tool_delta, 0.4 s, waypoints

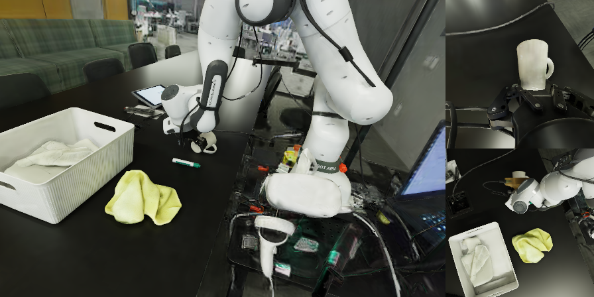R -40 542 870, 30 85 44, 82 0 -57, 63. Camera 575, 8 53 85, 99 -14 0

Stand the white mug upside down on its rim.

R499501500500500500460
